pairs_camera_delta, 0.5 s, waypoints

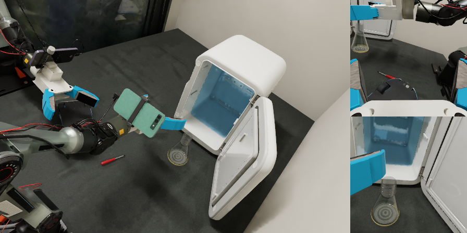R -30 -21 832, 56 -21 80, 77 50 -40, 157. L -312 -20 775, 71 68 -20, -48 25 -84, 157. Camera 786, 27 -67 -69

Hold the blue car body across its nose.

R: position x=-93 y=+14 z=-27 rotation rx=-10.7 ry=-10.3 rz=-10.3 | L: position x=-8 y=-37 z=+22 rotation rx=-18.4 ry=-32.8 rz=+8.7
